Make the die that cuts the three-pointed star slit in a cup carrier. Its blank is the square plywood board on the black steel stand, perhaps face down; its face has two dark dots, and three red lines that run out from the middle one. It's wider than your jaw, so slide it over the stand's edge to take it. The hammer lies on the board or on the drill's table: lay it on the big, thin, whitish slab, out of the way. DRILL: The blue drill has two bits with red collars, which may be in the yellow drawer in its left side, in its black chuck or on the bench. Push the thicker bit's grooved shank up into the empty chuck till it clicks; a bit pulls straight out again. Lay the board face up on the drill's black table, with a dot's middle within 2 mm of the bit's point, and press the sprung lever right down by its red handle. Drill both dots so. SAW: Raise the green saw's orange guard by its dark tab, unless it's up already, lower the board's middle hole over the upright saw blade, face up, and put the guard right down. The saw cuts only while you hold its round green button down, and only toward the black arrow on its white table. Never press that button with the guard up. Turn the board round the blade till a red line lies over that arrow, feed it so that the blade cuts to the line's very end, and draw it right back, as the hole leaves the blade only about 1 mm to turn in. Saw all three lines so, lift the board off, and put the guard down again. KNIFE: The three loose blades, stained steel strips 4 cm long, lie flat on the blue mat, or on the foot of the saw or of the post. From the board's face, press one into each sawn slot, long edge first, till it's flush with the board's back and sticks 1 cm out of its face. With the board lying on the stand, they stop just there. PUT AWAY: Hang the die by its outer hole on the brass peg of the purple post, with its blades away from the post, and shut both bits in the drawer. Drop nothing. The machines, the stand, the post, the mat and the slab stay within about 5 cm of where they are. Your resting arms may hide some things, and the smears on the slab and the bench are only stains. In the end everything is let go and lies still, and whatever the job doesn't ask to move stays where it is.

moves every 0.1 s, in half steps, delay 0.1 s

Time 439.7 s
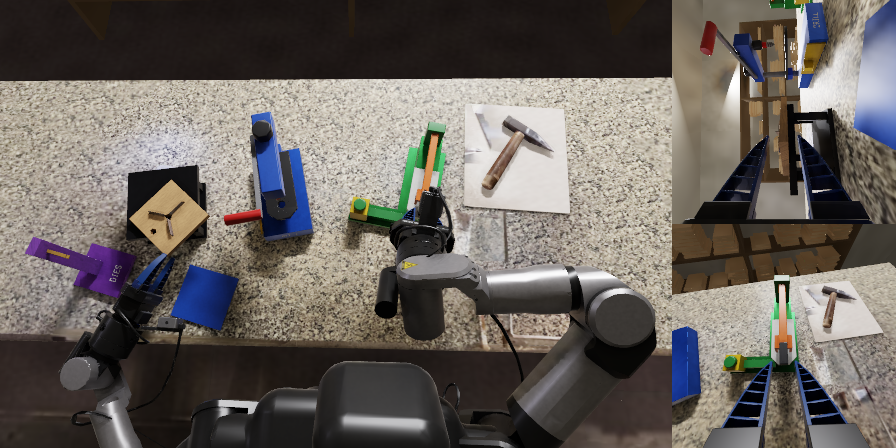C573 R540726322516569570598500478032e592664265 L396743304547500588499600500040e400736188

L496502498
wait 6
L512502523e497504512
L536502565e493512537
L549496576e492514545
L534492543e494508527
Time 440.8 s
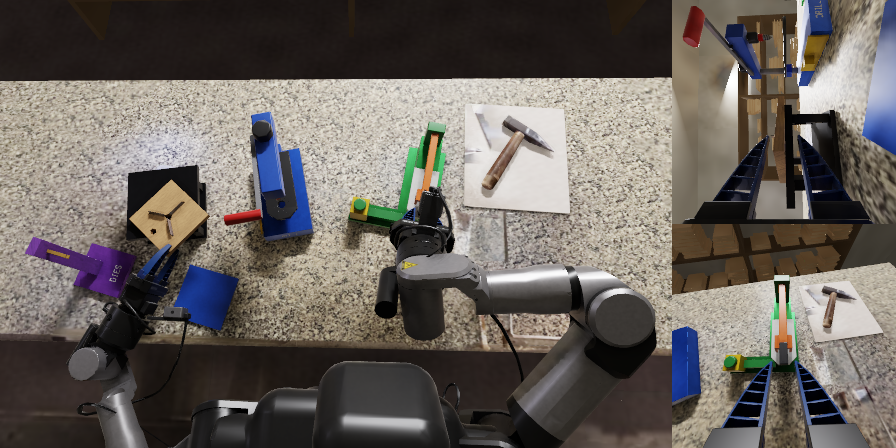C573 R540726322516569570598500478032e592664265 L399744311546500589500600499040e400738191

L511496511
hold
hold
hold
L502498502500500500460
L500500502500500500460
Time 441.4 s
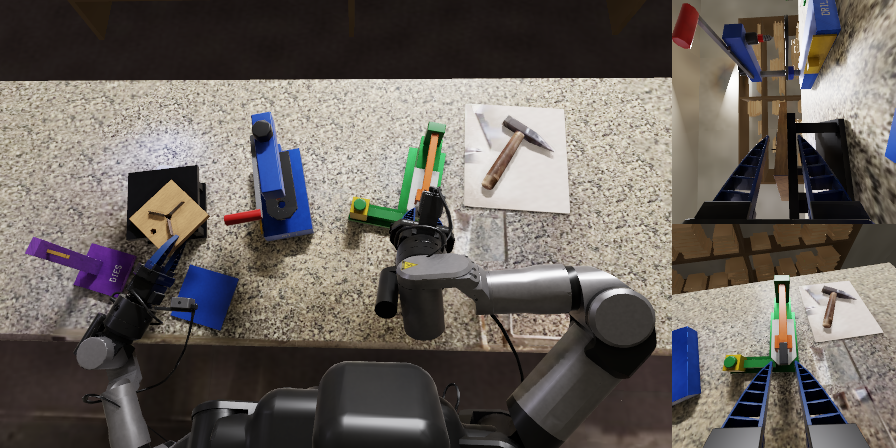C573 R540726322516569570598500478032e592664265 L402743314546500589500600500033e399738194

L500500500500500500474
L500502500500500500487
L500502500500500500487
L500502500500500500487
L502492498
L506482495
L507472493
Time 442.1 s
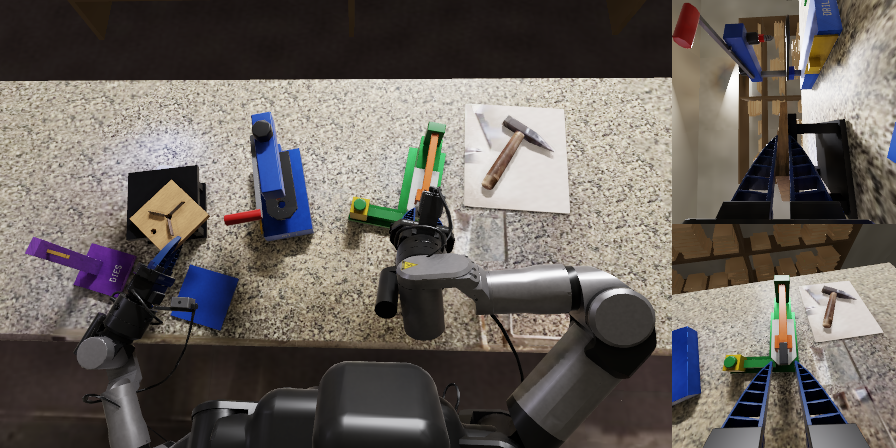C573 R540726322516569570598500478032e592664265 L402742314546500589501600500014e399738193

L505470493
L505472493
L505472493
L505472493
L505472493
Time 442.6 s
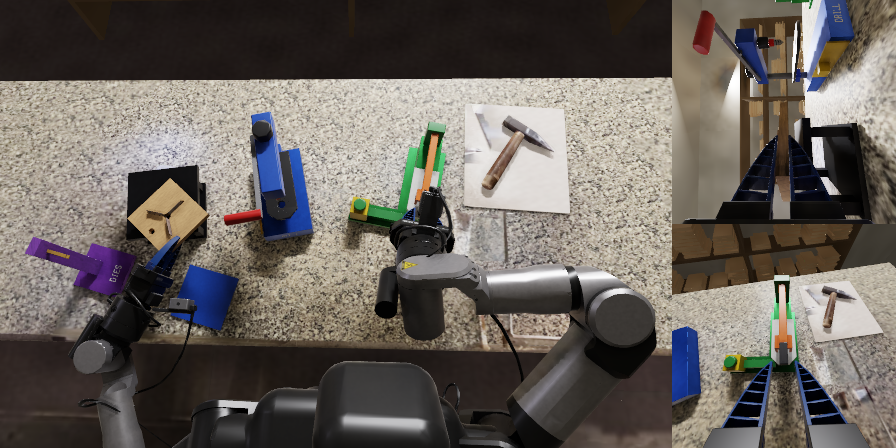C573 R540726322516569570598500478032e592664265 L404735313546500589500600500014e398735190

L504482496
L500490500
L498496500
L498496500
L498496500
L500496500
L500496500
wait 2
L489498491499502510490e490486497
L463502469495508533490e471454491
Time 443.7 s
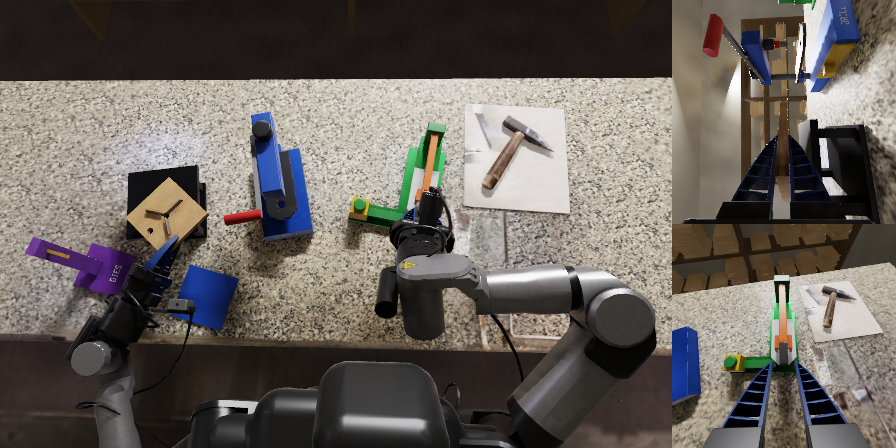C573 R540726322516569570598500478032e592664265 L404733312547501588499600500014e396732189

L437500446491518559490e451416489
L428490434489526573490e443388493
L438476435489530571490e448380503
L457472448489530559490e461396512
L475478468491522537490e477432514
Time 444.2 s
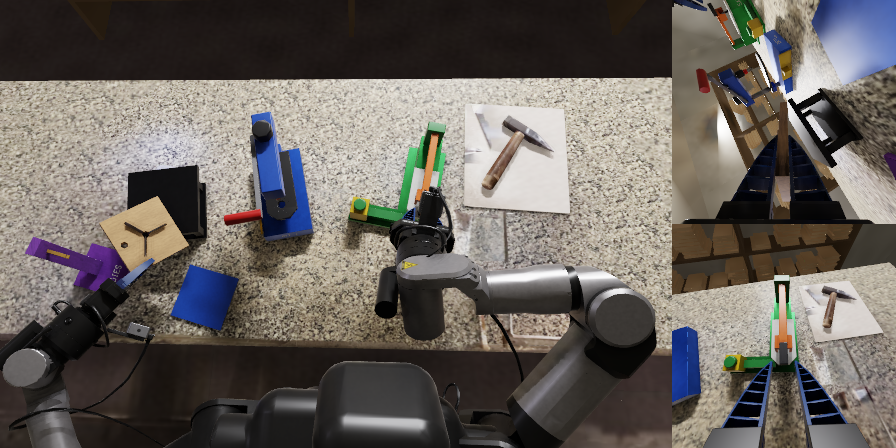C573 R540726322516569570598500478032e592664265 L391731298555534576448585499014e386712188

L489490487495510514490e491470509
L494500497
hold
hold
hold
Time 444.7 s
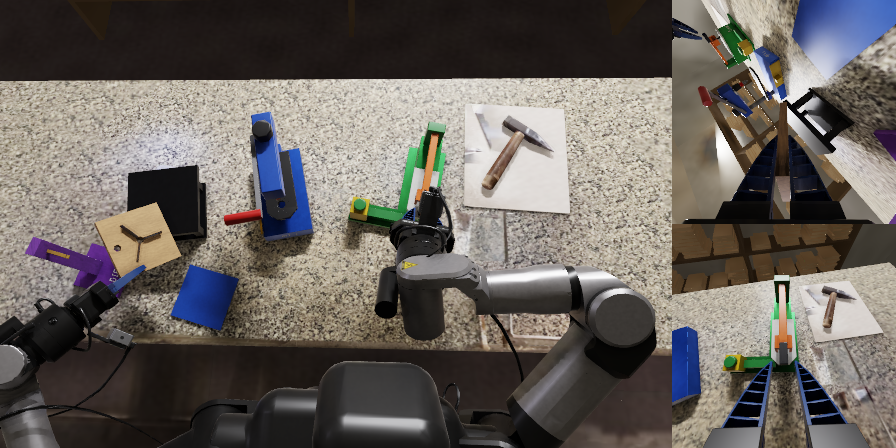C573 R540726322516569570598500478032e592664265 L389729295556543571439579501014e383703190

hold
L487502493497504512490e496486502
L454504476492516543490e488450517
L414496460485532574490e479412538
L397480453476544585490e482390562
L408464458471548579490e489394577
L433462470472544561490e497416575
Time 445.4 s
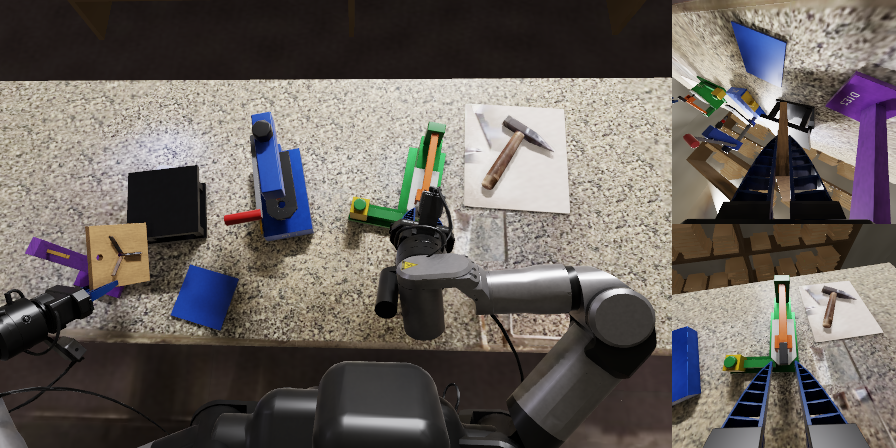C573 R540726322516569570598500478032e592664265 L370726285538581545407533518014e380687199

L462472485481528536490e501450554
L486488495493510513490e502480522
L494498497
hold
hold
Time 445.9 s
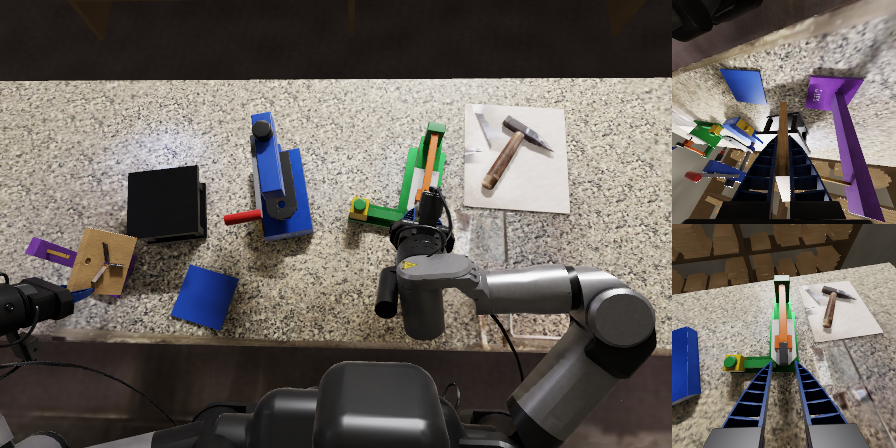C573 R540726322516569570598500478032e592664265 L366723283530589534406521527014e380677208

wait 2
L490500501
L480502504
L486504501
L490502501
L490502501
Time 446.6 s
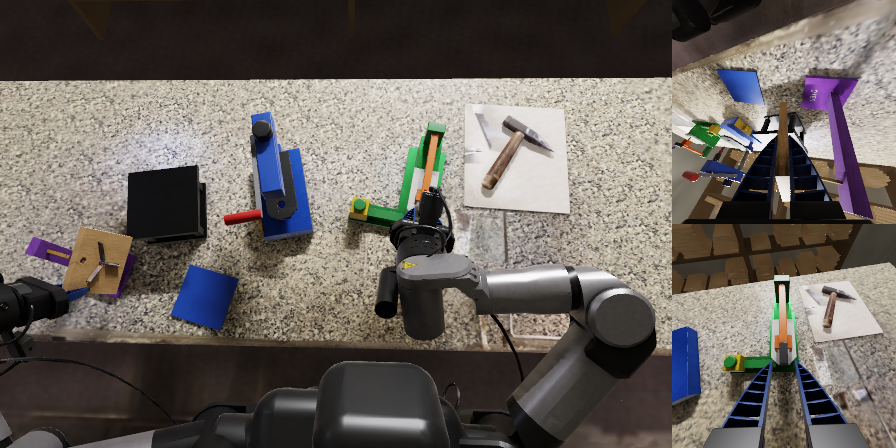C573 R540726322516569570598500478032e592664265 L363723284529589534406521527014e380676210

L488502501
L488504501
L488504503
L488504503
L488504505
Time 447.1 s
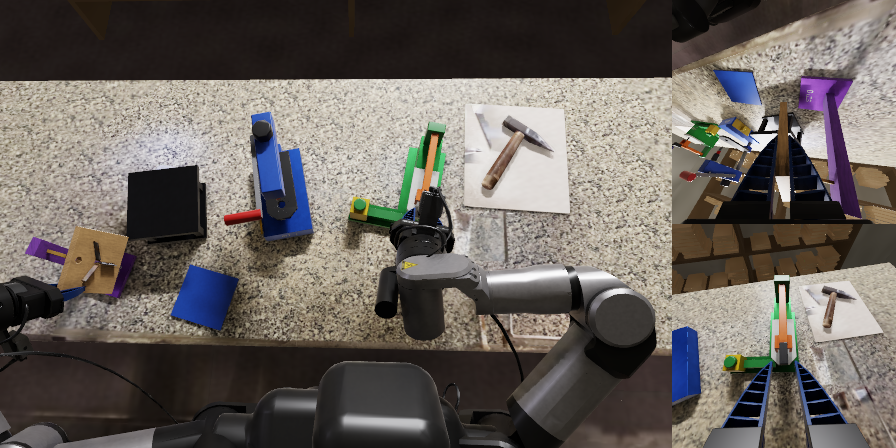C573 R540726322516569570598500478032e592664265 L360724284530589534406521527014e380676212

L486504503
L492502503
L492502501
L492502503e503488512
L492504501
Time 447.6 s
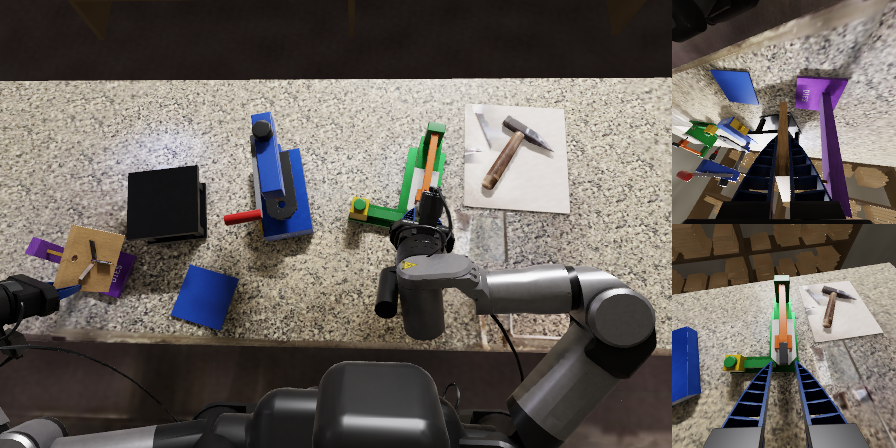C573 R540726322516569570598500478032e592664265 L358724285530589535406521527014e380675215

L490504501498498502490
L488504501500500504490
L492502503
L492504501500498504490
L490504503
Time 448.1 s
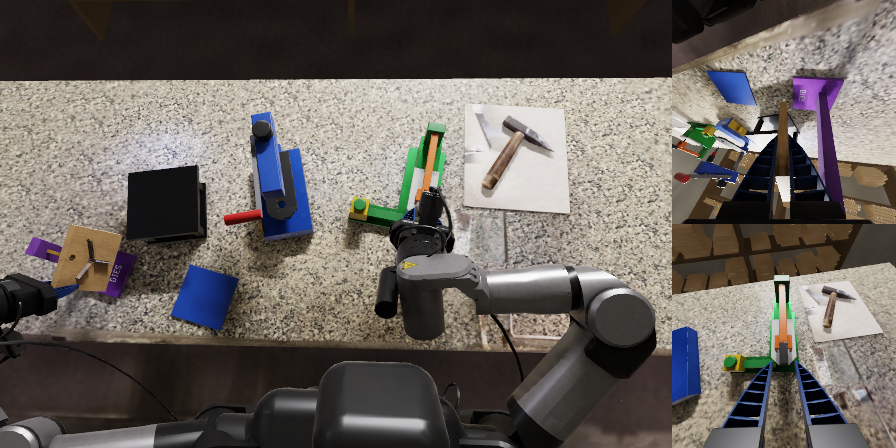C573 R540726322516569570598500478032e592664265 L356725285528590534406519527014e381673216

L494502501
L492502501500500504490
L490502501
L494502503500500504490
L494504503
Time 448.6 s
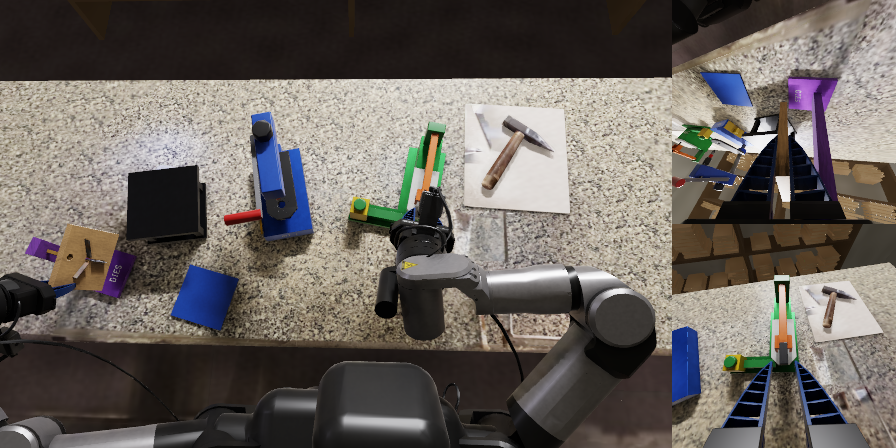C573 R540726322516569570598500478032e592664265 L354725286525590535405516527014e381673216

L492502503500500504490
L492502501
L496502500
hold
hold
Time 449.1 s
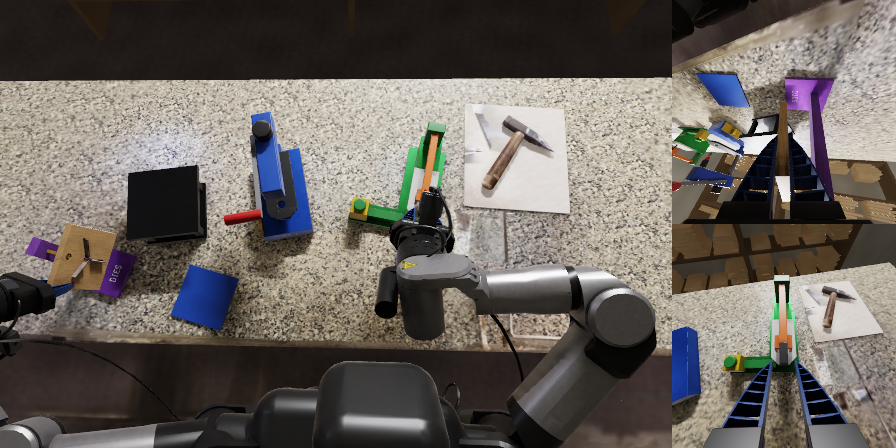C573 R540726322516569570598500478032e592664265 L353725286524591535405514527014e381673216

hold
L494502501501500506490
L490500501501500508490
L492498503
L492498503499500506490
L490500503499500508490
L490498503501500508490
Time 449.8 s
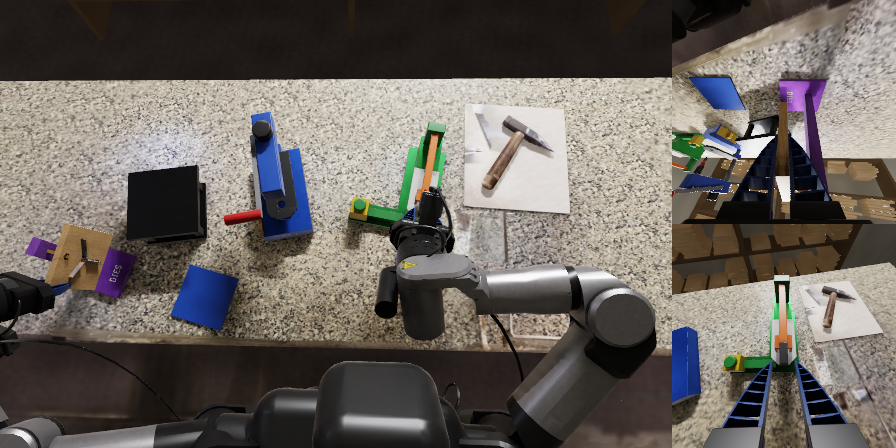C573 R540726322516569570598500478032e592664265 L351726286519592535404509528014e381673216

L490500501501500506490
L490500501499500506490
L490500503499500508490
L494498503
L494498501500500504490
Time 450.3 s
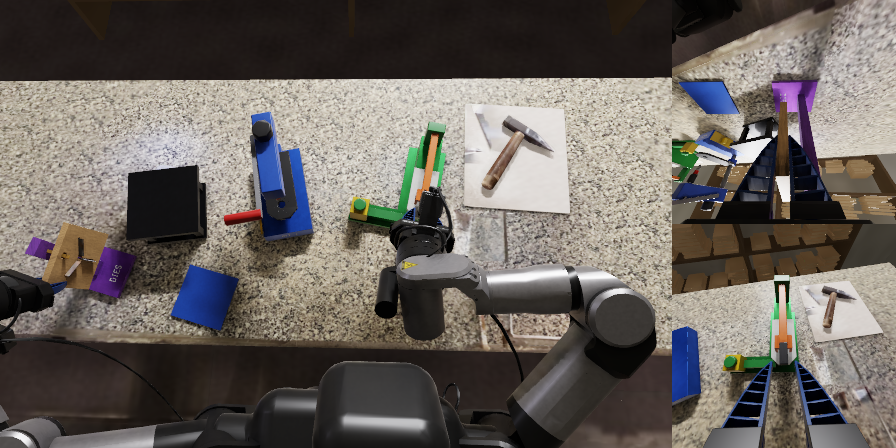C573 R540726322516569570598500478032e592664265 L349726287513593534404503528014e381673215

L490500501499500506490
L490500503499500506490
L494500501494500505490
L494500501490500505490
L496500500494500503490
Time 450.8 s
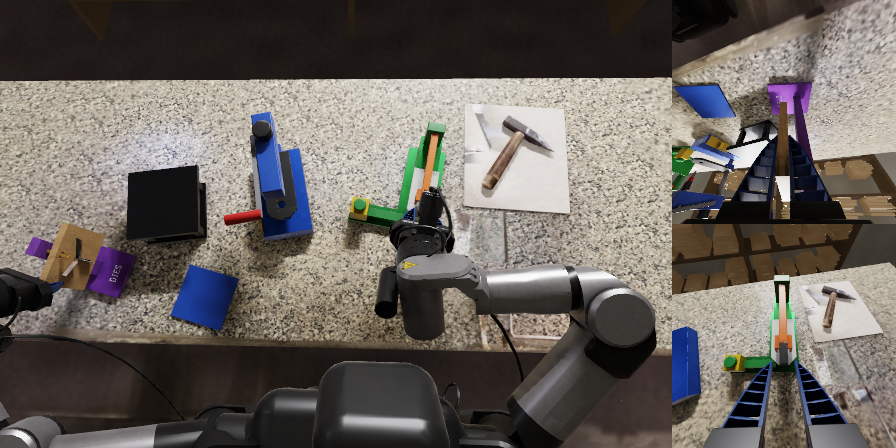C573 R540726322516569570598500478032e592664265 L347726287509595531404500528014e381673216

hold
hold
hold
L500500498500498500521
L500500498500498500521
L500500500500500500517
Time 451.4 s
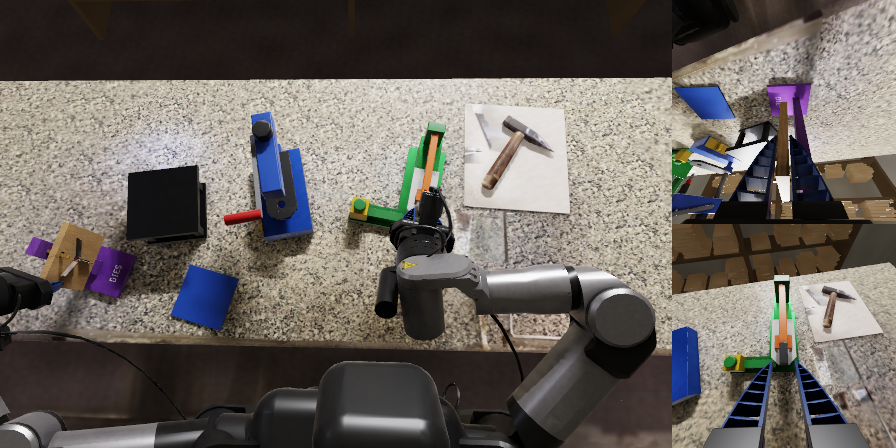C573 R540726322516569570598500478032e592664265 L347726287509595530404500528024e381672218

hold
hold
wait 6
L494492482504500500500e498504480
L485480449514500497500e495516444
L482480439516500495500e496520434
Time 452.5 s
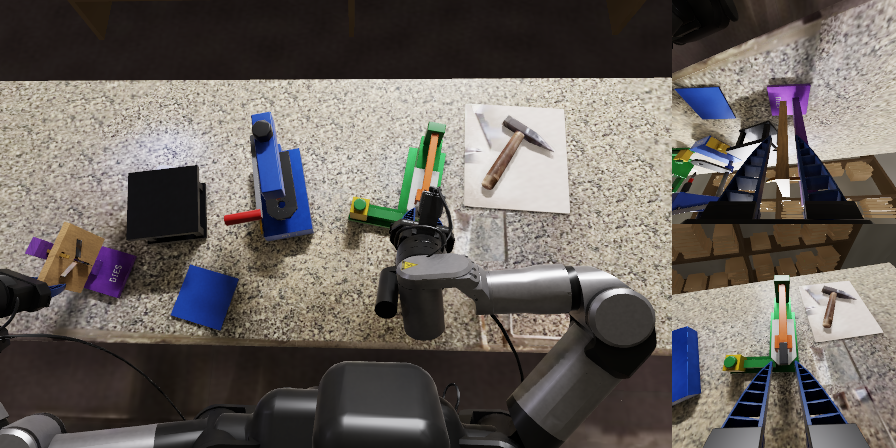C573 R540726322516569570598500478032e592664265 L345724283509594534404500528033e381673215

L491488467510498497500e499512464
L500494496
L502498504
hold
hold
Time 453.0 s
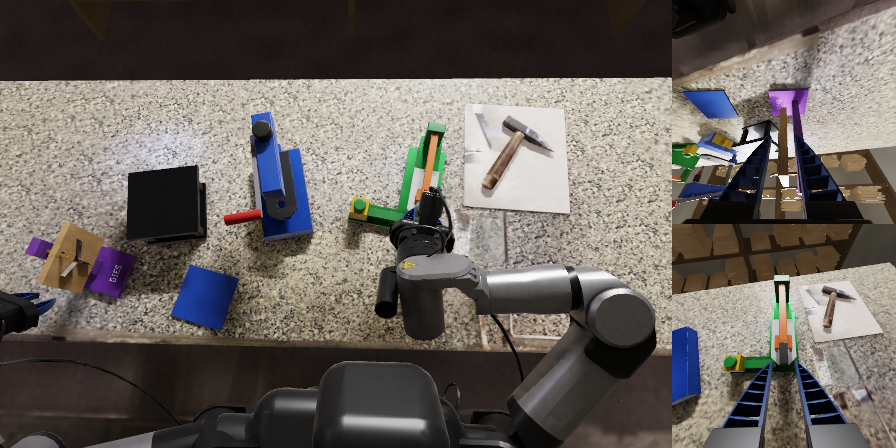C573 R540726322516569570598500478032e592664265 L344723278510592538404500527033e380675208

hold
L484458503516490497500e499504494
L458386500543472488500e498516482
L455376488549468483500e498522478
L479434492529484489500e499514486
L496482500508496497500
hold
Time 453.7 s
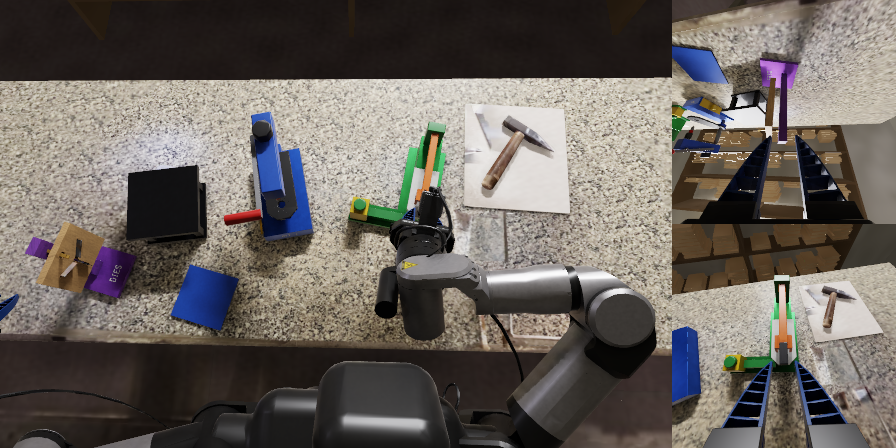C573 R540726322516569570598500478032e592664265 L337705277509579560401503512033e380678205

hold
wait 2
L503498506500502502500e500498502
L513492527497508508500e501490514
L531486557493518515500e503478536
L550484588488526521500e505466556
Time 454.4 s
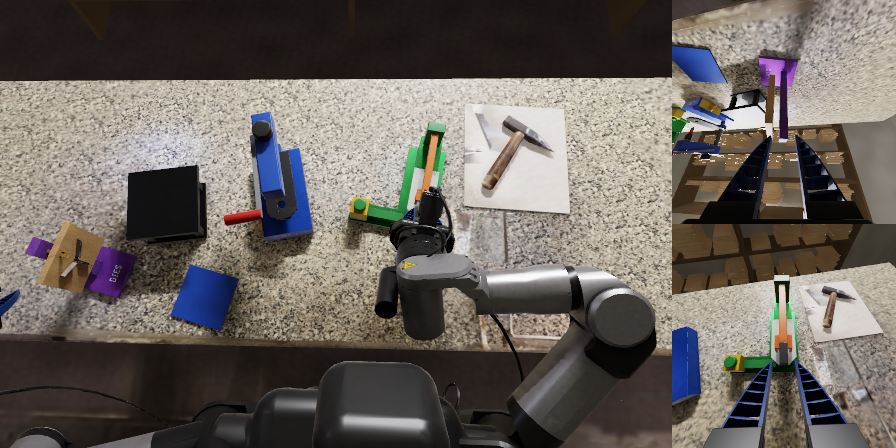C573 R540726322516569570598500478032e592664265 L339703281508580559401499515033e380676208

L570490608484534526500e511462573
L594502626482542528500e516462589
L615520634480546528500e525466600
L639544634478552526500e532474609
L660568624476556524500e541484615
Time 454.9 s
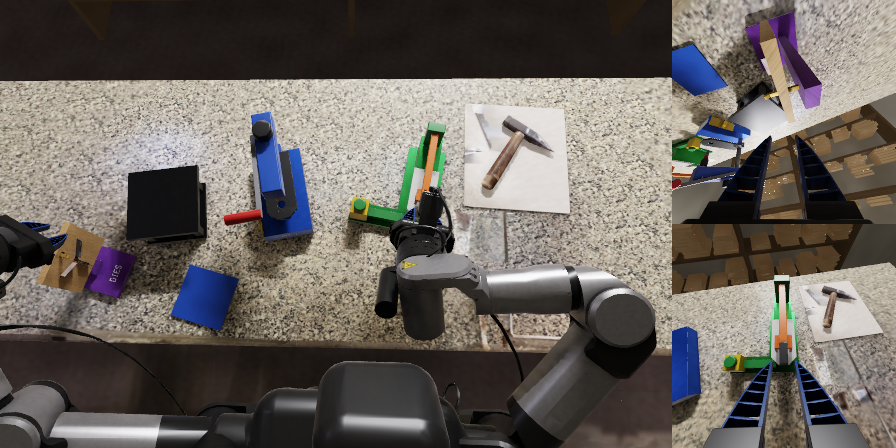C573 R540726322516569570598500478032e592664265 L361704312506589545414482548033e385668228

L675590608476558520500e549498614
L685608587475558516500e555510611
L689620563475556512500e560520603
L684626535477554508500e561530593
L672624510478550504500e558536579
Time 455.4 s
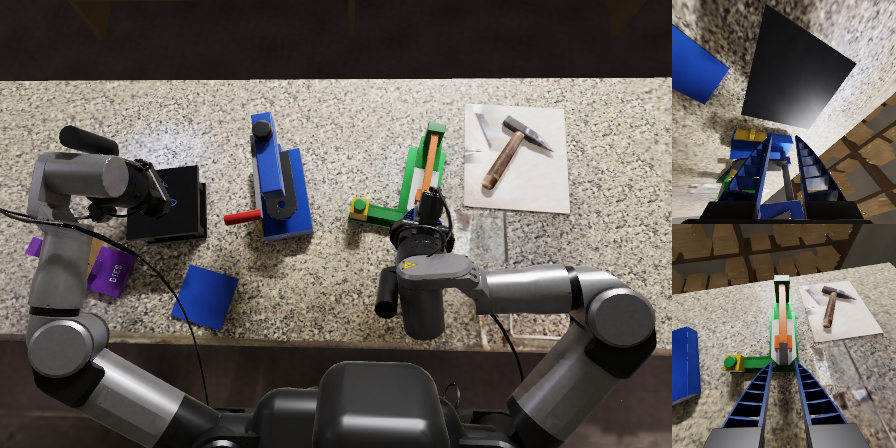C573 R540726322516569570598500478032e592664265 L412732336509598520456486589033e399670257

L652612492480542502500e554536565
L627592482482534500500e547534552
L592570479486526499500e535528535
L553542485492516499500e520516518
L521516492498506500500e507506505
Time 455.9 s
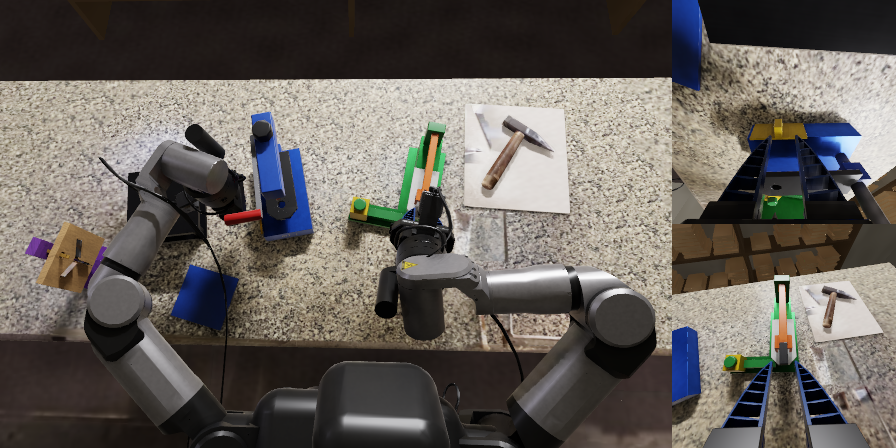C573 R540726322516569570598500478032e592664265 L439752334512599505481498598033e409676270

L502504496
hold
hold
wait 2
L502520500e500508502
L504558498e498524504
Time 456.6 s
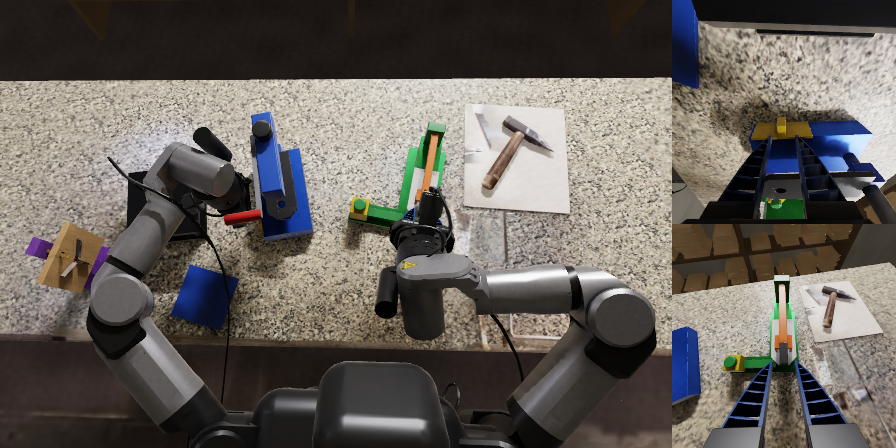C573 R540726322516569570598500478032e592664265 L441753333511599504483498598033e409677270

L505570493e499528506
L501542492e500516504
L500510498
L500500500
hold
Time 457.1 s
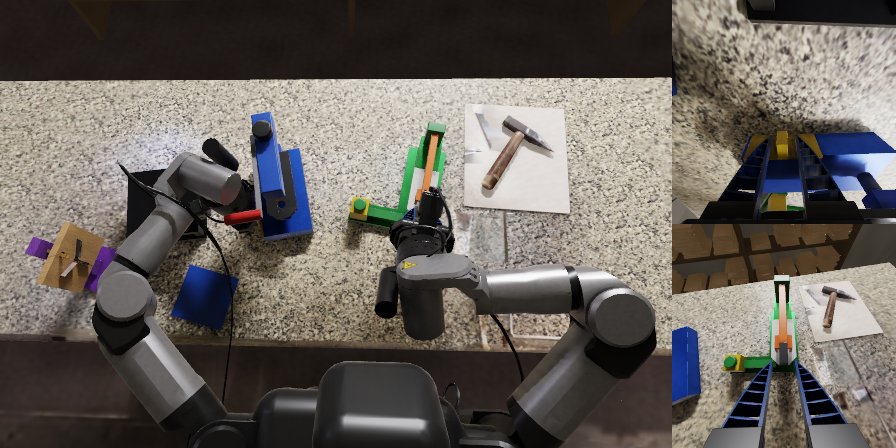C573 R540726322516569570598500478032e592664265 L441763333511599504483498598033e409681271

hold
L500500500500500500466
L500500500500500500466
L500500500500502500480
L500500502500500500487
L500500502500500500487
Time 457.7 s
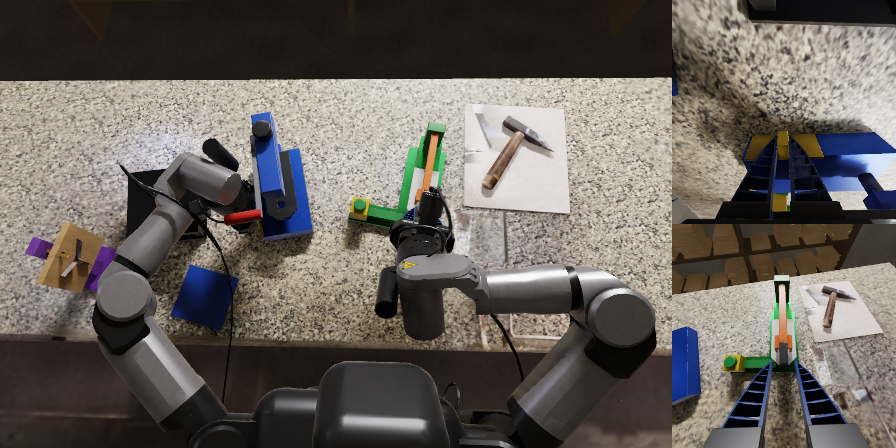C573 R540726322516569570598500478032e592664265 L441763332511599504483498599014e409681271

L500500502500500500487
L488500499
L476500498
L478500498
L478500498
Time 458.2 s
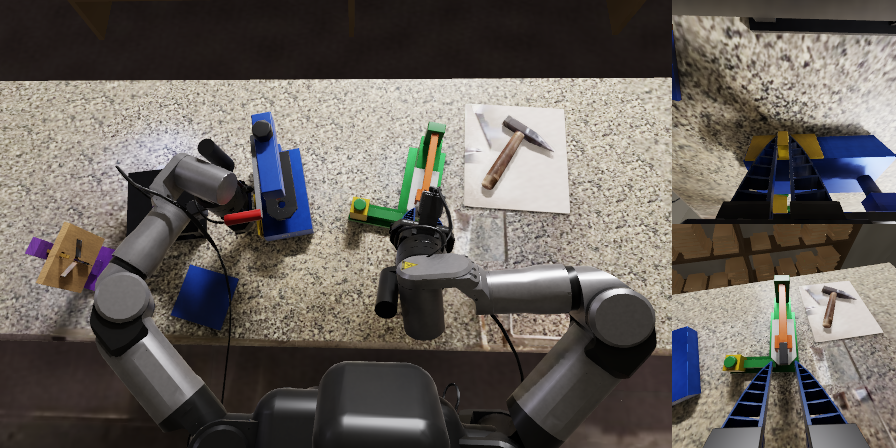C573 R540726322516569570598500478032e592664265 L439763332512599503483499599014e408681270

L472500497
L476500496
L478500498
L476500498
L476500496
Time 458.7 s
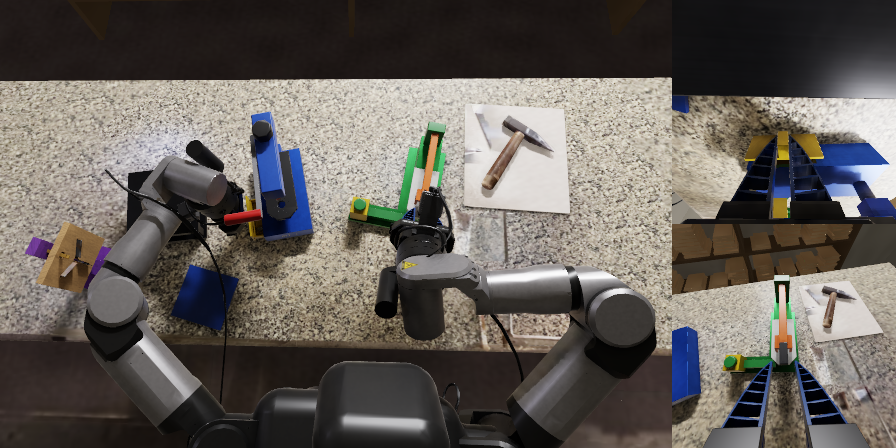C573 R540726322516569570598500478032e592664265 L434763331512599503483499599014e406681268

L478500498
L478500498
L480500498
L482500498
L484500497
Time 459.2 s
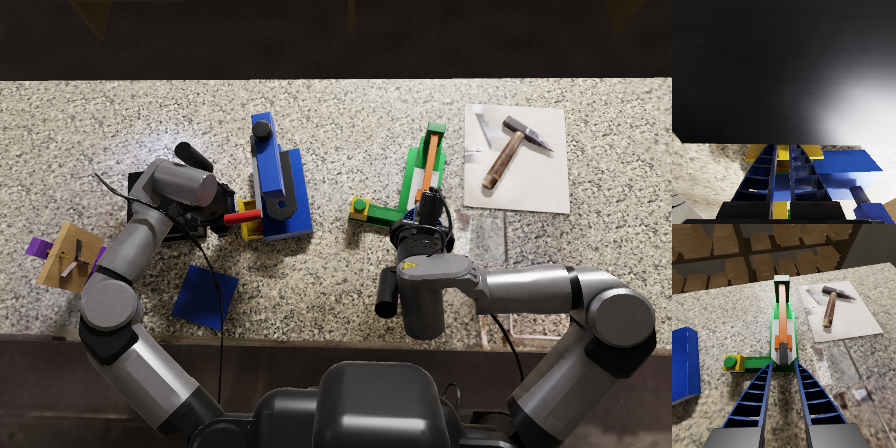C573 R540726322516569570598500478032e592664265 L429763330512599504483498599014e404681267

L484500497
L484500499
L486500499
L486500499
L486500499
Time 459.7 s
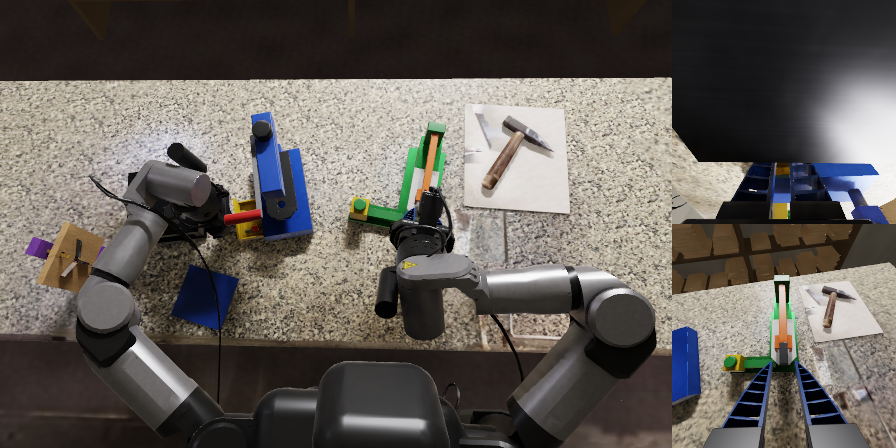C573 R540726322516569570598500478032e592664265 L426763330512599503483499599014e403681266

L490500499
L490500499
L488500499
L488500499
L488500499
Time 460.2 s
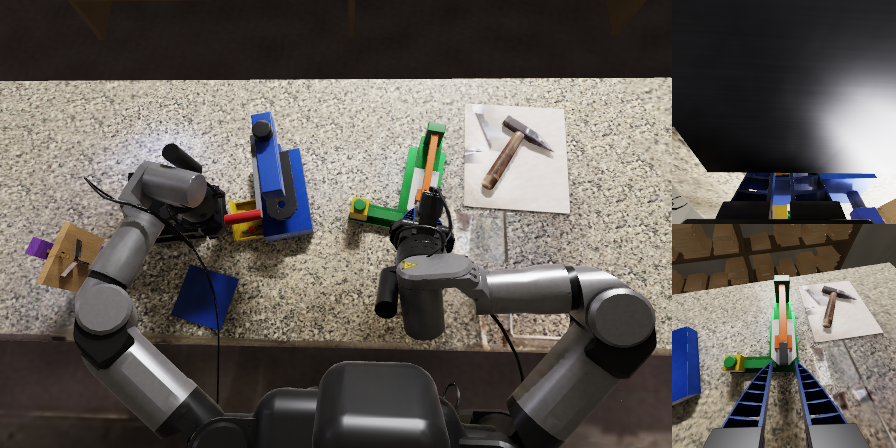C573 R540726322516569570598500478032e592664265 L424763329512599504483498599014e402681265

L488500499
L488500499
L488500499
L490500499
L494500501
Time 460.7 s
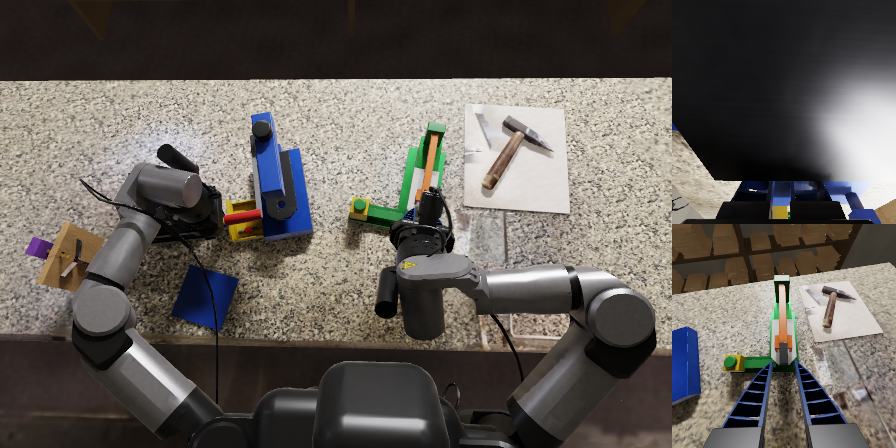C573 R540726322516569570598500478032e592664265 L422763329512599504483498599014e401681264

hold
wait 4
L498500500500500500514
L498500500500500500513
L500488500500500500510
L502476500
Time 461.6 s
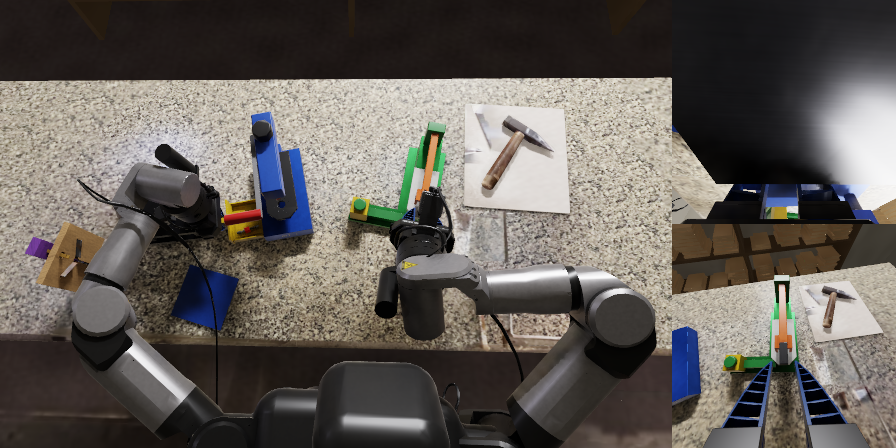C573 R540726322516569570598500478032e592664265 L421762329511599503483499599025e401680264

L502468500
L504466500
L504478500
L508482501
L510478499
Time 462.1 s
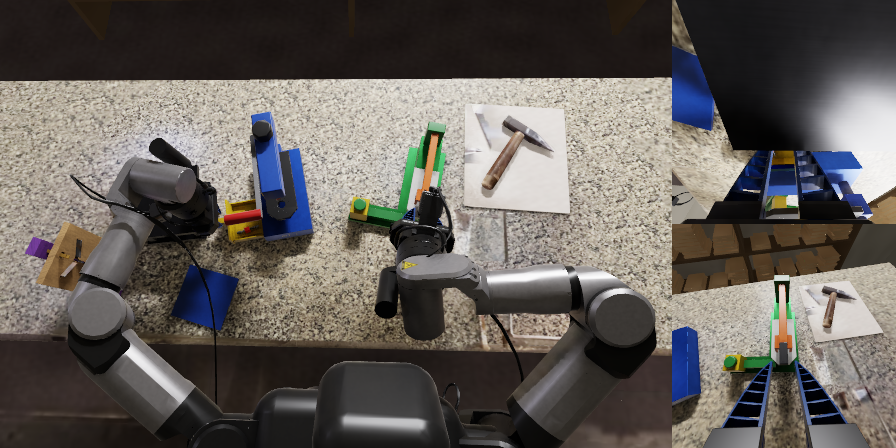C573 R540726322516569570598500478032e592664265 L421757329511599504483498599025e401679264

L516478501
L518484502
L518490500
L518492500
L518494500
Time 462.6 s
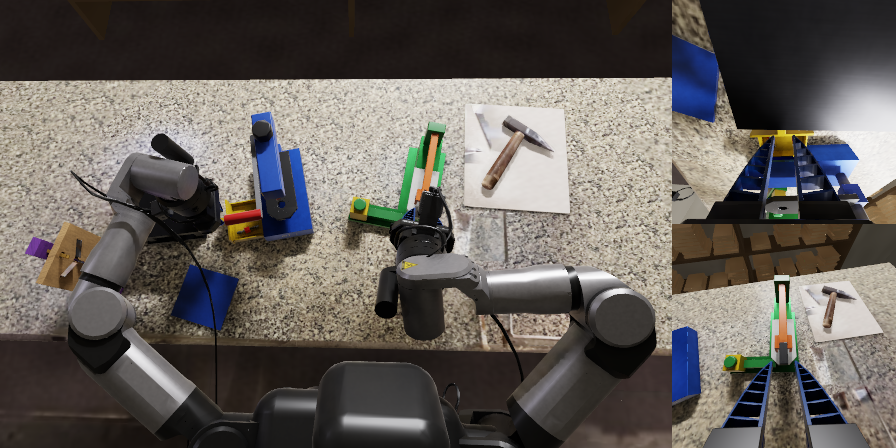C573 R540726322516569570598500478032e592664265 L424753330511599504482498598025e402677264

L520496498
L518496498
L514496501
L514496501
L512494499
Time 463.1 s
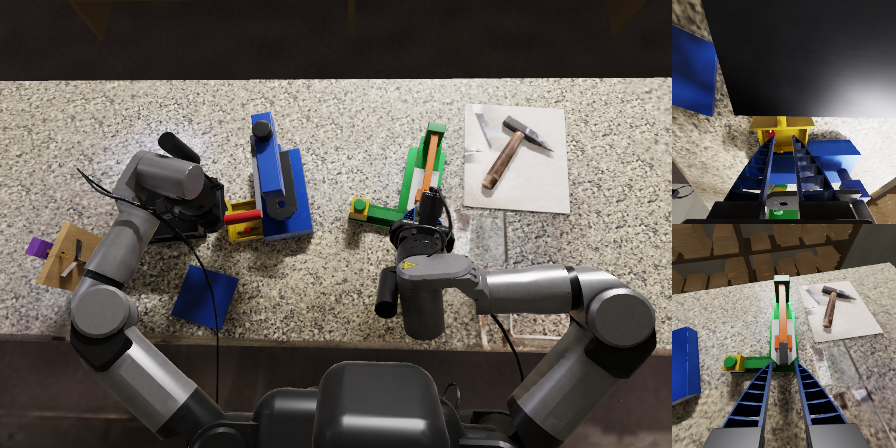C573 R540726322516569570598500478032e592664265 L427753330511599504483498598025e403677265

L512494499
L514496499
L512498499
L512496499
L512496499
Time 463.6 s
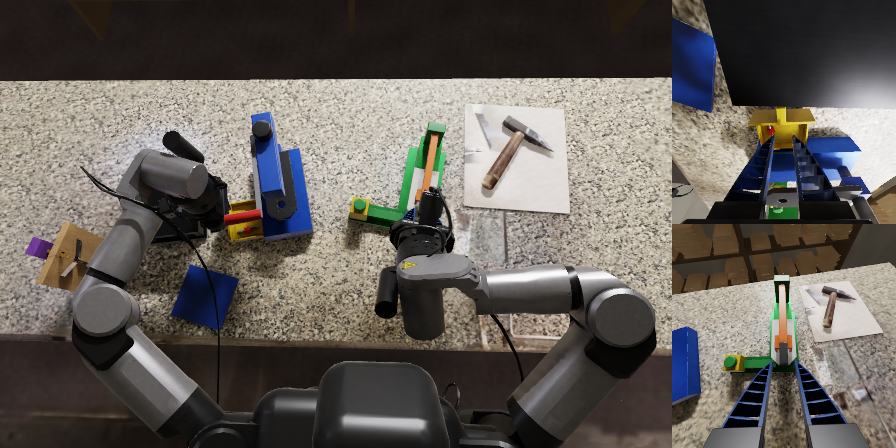C573 R540726322516569570598500478032e592664265 L429752331511599504483498598025e404677266

L514496501
L514496499
L514494499
L508496499
L506498499
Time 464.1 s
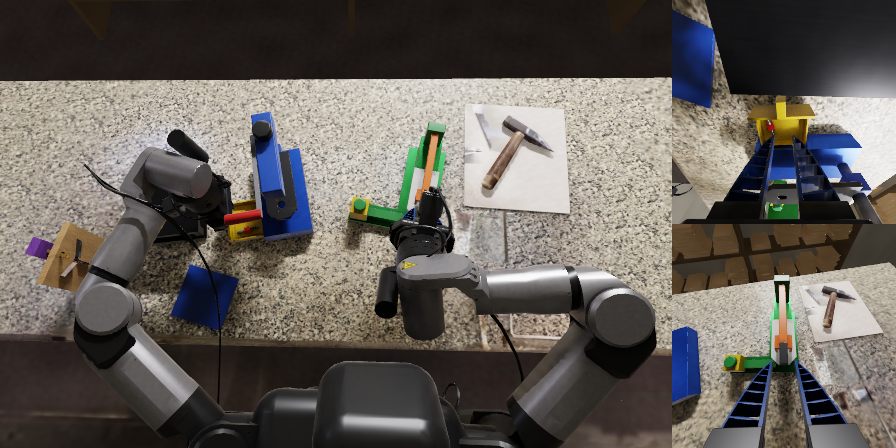C573 R540726322516569570598500478032e592664265 L431752331511599504482498598025e405677266

L504498498
L504498498
L504498498
L504498498
L504498498
L504498498
L504498498
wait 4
L496498502504502500500e495498494
L481490514512508501500e484490483
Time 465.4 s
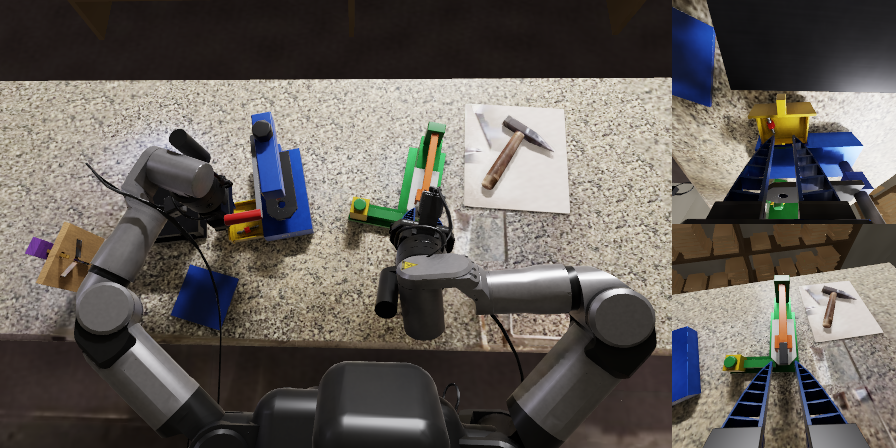C573 R540726322516569570598500478032e592664265 L431751331512599504483498599025e404676266

L462480526524516502500e473482470
L447470535534520503500e462474453
L435462536541526504500e454472440
L429456533547530508500e449474426
L428452525551532509500e446480413
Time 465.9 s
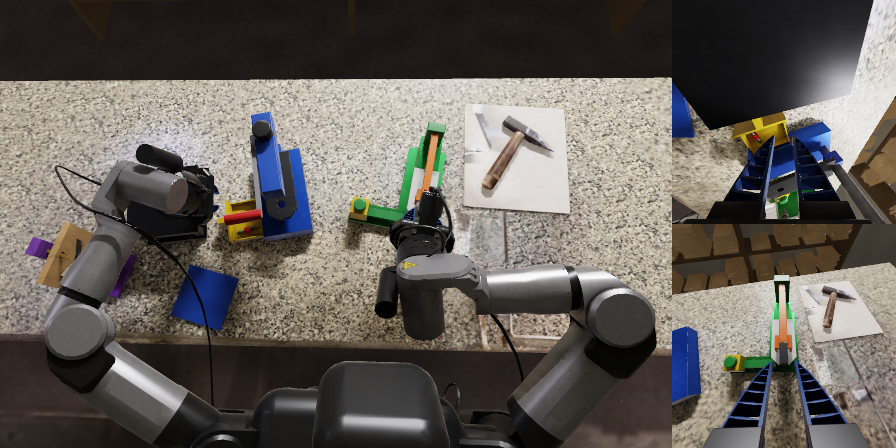C573 R540726322516569570598500478032e592664265 L420744339513595529503470595025e396672255

L435450514553534509500e447488404
L444448503553532509500e452498398
L457450494553528509500e458508397
L469452489553524509500e465516401
L478460482549520508500e473524408
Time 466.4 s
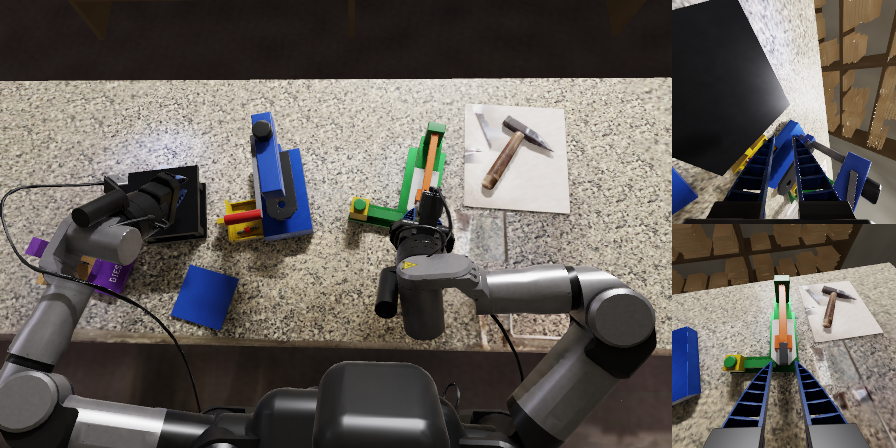C573 R540726322516569570598500478032e592664265 L407729342521568570534428560025e384671230

L488464477543514506500e478528420
L498466480537510505500e484534433
L503468488530508503500e492528453
L501482492518504502500e495516472
L499496494e499506488
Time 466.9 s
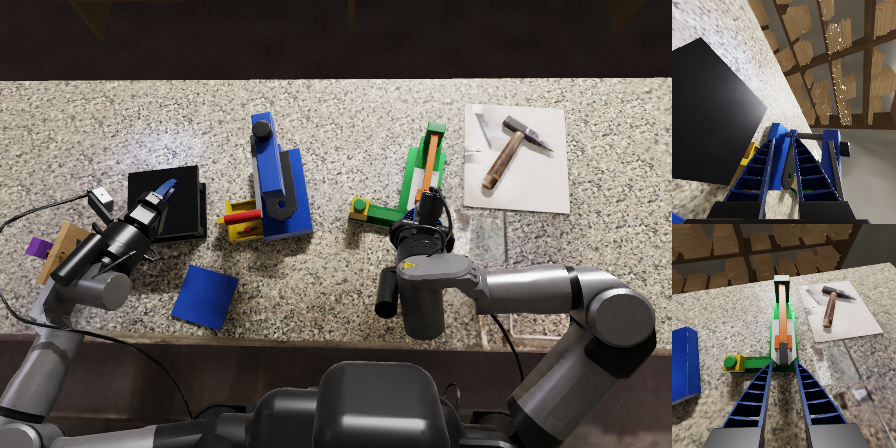C573 R540726322516569570598500478032e592664265 L405721338525547585542416534025e380676215

hold
hold
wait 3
L496498504e500498504
L487494515507500507500e501496508
L477486530514500517500e501492516
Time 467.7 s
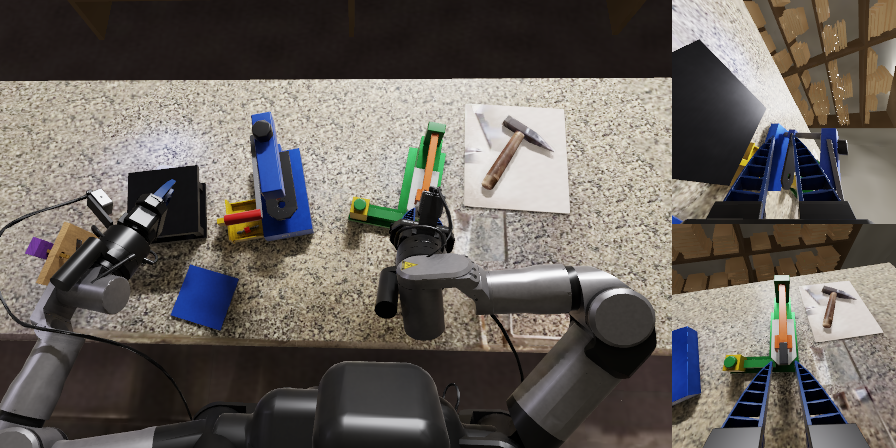C573 R540726322516569570598500478032e592664265 L405720338525545586543415532025e380677214

L469482539518500524500e504488524
L468474549523502532500e505486530
L475466555530506537500e506486538
L489460557534512541500e508486543
L507462556534518545500e511488549
